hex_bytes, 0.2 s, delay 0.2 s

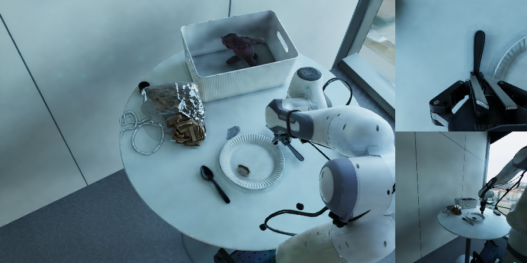R 310 1181 762, -1 100 -1, -82 -2 -57, 13. Camera 1206, 0 83 56, 100 0 0

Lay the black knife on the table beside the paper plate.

7F97FE802800800800FFF
